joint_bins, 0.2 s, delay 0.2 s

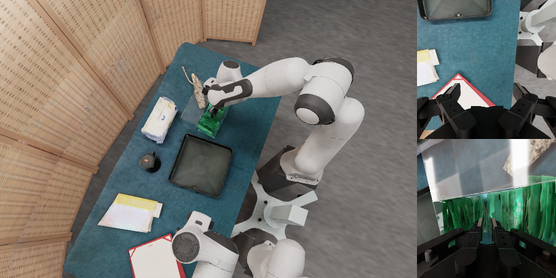R joints -22 11 8 -138 33 145 -73, 484 -317 91, 8 33 -94, -21 -92 -34, 13. L joints 1 -40 -1 -154 0 112 44, 323 252 297, -3 1 -100, -100 -2 3, 85. Camera 313 155 1272, 12 -27 -96, -92 -39 0

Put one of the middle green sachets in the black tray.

128 128 128 128 128 128 128 38 128 128 128 128 128 128 128 255
